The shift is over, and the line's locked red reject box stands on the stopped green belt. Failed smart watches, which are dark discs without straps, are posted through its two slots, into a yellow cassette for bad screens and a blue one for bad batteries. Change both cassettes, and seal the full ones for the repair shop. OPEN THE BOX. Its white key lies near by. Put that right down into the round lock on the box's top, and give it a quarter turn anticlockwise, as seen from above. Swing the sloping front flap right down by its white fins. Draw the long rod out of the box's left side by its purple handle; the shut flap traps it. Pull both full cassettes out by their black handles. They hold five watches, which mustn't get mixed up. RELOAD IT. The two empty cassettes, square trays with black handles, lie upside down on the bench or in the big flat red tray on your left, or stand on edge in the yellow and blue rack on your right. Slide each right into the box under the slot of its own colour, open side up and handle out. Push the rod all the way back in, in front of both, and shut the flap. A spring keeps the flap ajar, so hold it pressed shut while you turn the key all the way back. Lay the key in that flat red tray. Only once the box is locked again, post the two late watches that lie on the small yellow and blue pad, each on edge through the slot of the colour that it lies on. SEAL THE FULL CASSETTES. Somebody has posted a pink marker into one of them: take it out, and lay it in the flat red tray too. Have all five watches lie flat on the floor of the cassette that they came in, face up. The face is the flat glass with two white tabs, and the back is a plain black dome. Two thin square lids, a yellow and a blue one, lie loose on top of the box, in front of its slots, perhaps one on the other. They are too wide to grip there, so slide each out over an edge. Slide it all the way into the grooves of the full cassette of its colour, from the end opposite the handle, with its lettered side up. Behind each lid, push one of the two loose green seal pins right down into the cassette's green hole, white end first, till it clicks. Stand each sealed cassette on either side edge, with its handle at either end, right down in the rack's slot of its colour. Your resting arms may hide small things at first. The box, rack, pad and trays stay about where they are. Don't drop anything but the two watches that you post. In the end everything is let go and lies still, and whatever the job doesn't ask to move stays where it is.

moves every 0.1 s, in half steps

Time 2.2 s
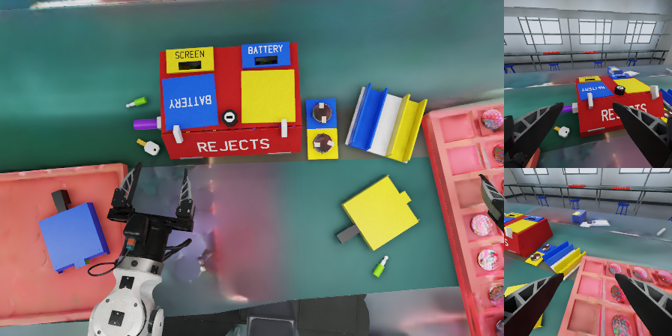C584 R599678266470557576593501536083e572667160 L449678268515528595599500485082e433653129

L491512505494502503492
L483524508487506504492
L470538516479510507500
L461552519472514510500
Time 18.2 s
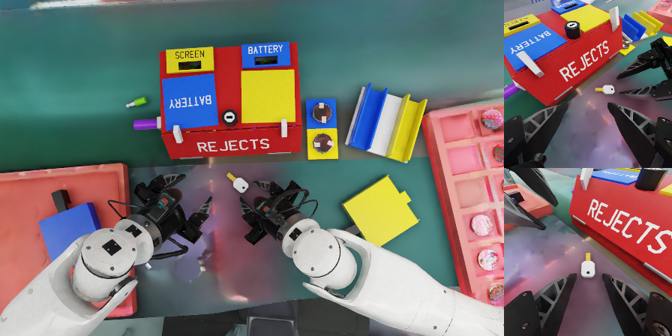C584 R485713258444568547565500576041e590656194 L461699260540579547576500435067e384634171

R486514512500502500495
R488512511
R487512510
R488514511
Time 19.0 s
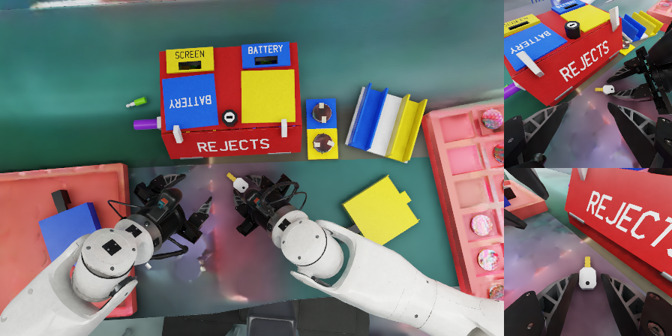C584 R481718262445568548565500576039e585659197 L461699260540579547576500435067e384634171

R494506503
R496502501500500502472
R498500500500500502472
R500500500500500500484
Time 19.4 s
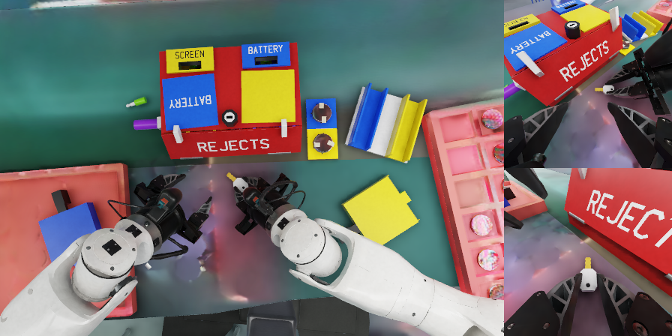C584 R481718262444568548565500576025e585659197 L461699260540579547576500435067e384634171

R500500500500500500487
R500500500500500500487
R500500500500500500487
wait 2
R500488500
R500476500
R500472502
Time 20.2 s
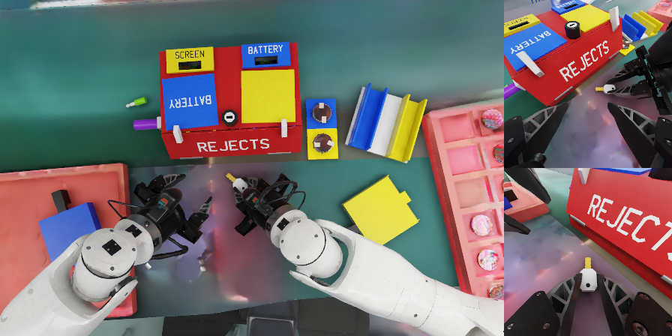C584 R481716262445568547565500576025e585659197 L461699260540579547576500435067e384634171

R500474502
R500476502
R500484502
R500492502
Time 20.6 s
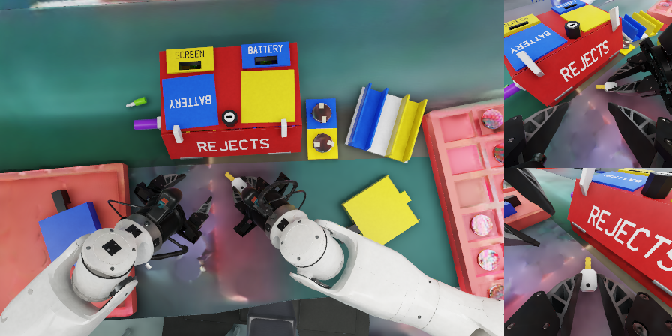C584 R480712262444568548565500576025e586658197 L461699260540579547576500435067e384634171

hold
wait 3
R507496505505496495490
R515494506510492489490
R521490507514488486490
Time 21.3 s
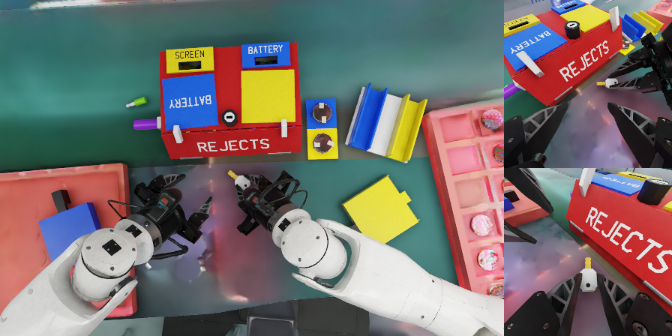C584 R483711263446569549563493578025e587657199 L461699260540579547576500435067e384634171

R524488505517484482490
R519488507514486484490
R517488506512486483490
R521488507515484482490
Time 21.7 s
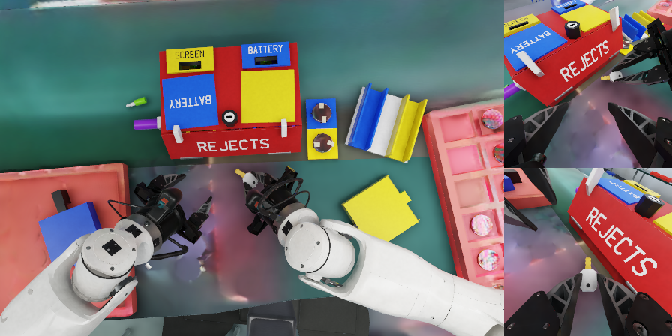C584 R488709265450570551552478582025e590652202 L461699260540579547576500435067e384634171

R519488509514486484490
R519488507512486483490
R521486507515484482490e518464529
R519486509512486483490e516464528
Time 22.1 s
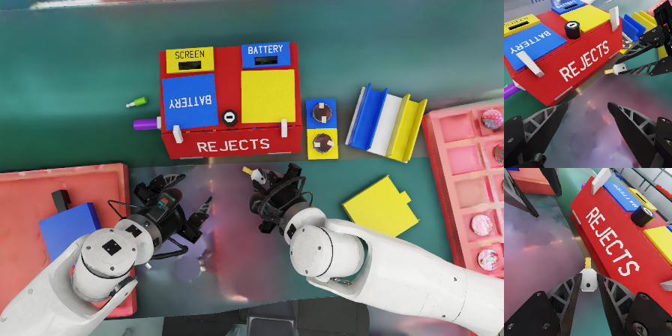C584 R492706266454571553540464584025e594647206 L461699260540579547576500435067e384634171

R519486511512486483490
R521486511515484482490
R519488509512486483490
R517486508510484483490
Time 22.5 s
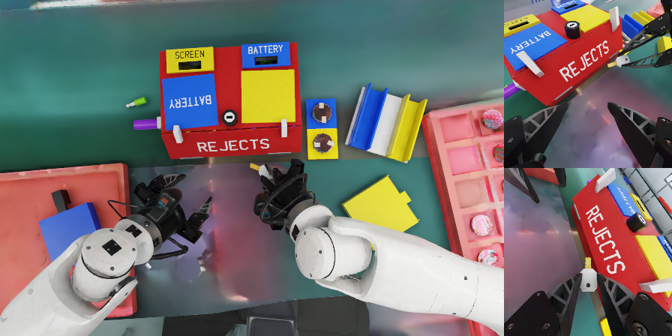C584 R496704268457572555526452584025e596641210 L461699260540579547576500435067e384634171

R519484511513484480490
R518484513513486482490
R513484510510484483490e506462527
R516482514513484482490e504456531
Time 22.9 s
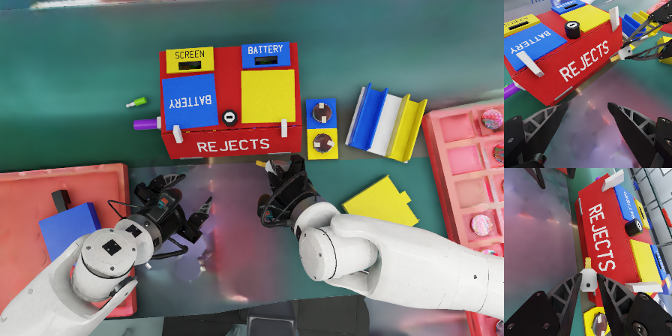C584 R499701271460572556510443581025e597634215 L461699260540579547576500435067e384634171

R516482514513486482490
R515482512511486481490
R512480514511484479490
R510480515511486481490
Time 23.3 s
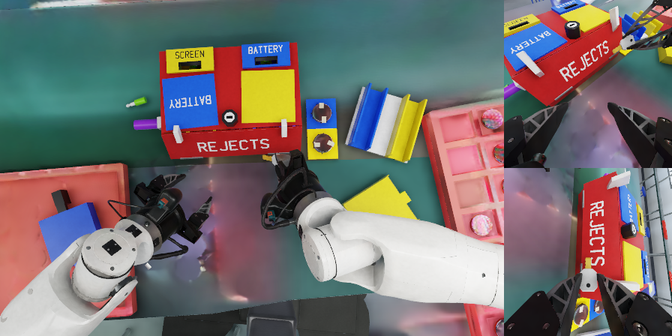C584 R503697274464573558494436577025e598627220 L461699260540579547576500435067e384634171

R506480515511484481490
R502478514511482479490
R502478514510486483490
R500480516508486483490
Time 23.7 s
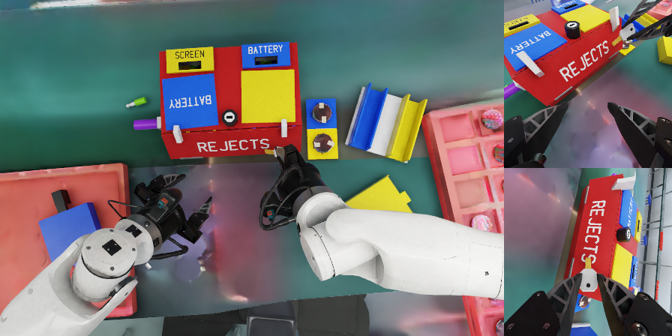C584 R503693277468574560477433570025e596620225 L461699260540579547576500435067e384634171

R498480516509484479490
R498478518511484481490
R496480516511484481490
R492480517509484477490
